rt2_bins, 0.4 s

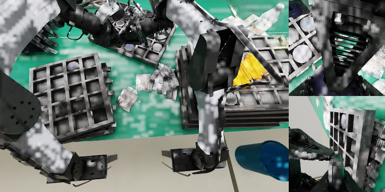R 440 45 181, -15 93 -35, 8 -34 -94, 13. L 438 57 191, 23 -64 -74, -93 -38 4, 47. Camera 51 -2 547, 38 -6 -92, -7 -100 3

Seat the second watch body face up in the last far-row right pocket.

0 128 128 128 129 128 128 234 128 128 128 128 128 128 142
